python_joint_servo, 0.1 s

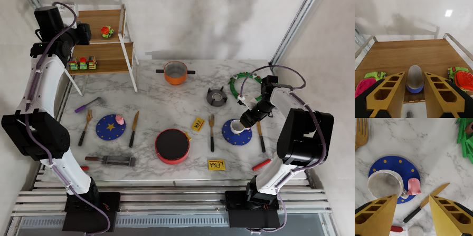R joints -9 100 69 -51 -6 -48, 333 -346 72, 13 9 -99, 62 -78 1, 55. L joints 7 106 108 -23 6 4, 562 341 370, 94 -2 -35, -3 -100 0, 27. Camera -109 -6 850, 50 -1 -86, -1 -100 1
right.servo_j([-0.153, 1.753, 1.196, -0.898, -0.108, -0.844])
right.gripper.move(0.055)
left.servo_j([0.116, 1.856, 1.894, -0.398, 0.109, 0.062])
left.gripper.move(0.027)

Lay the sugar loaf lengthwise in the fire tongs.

right.gripper.move(0.056)
left.servo_j([0.116, 1.820, 1.888, -0.414, 0.108, 0.062])
left.gripper.move(0.021)
